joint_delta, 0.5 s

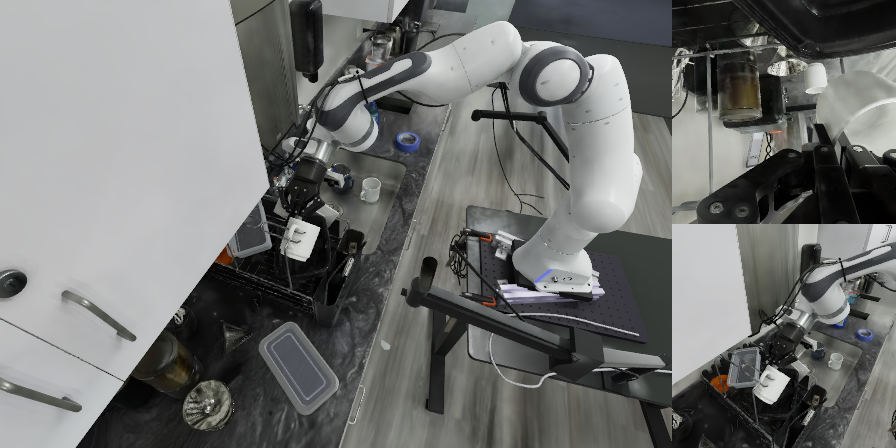R joints -24 36 32 -94 52 125 -106, 712 207 446, 14 85 -51, -97 22 9, 6. Camera 479 675 1067, 15 -62 -77, -97 -24 0

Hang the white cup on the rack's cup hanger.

R503516499519495480499494
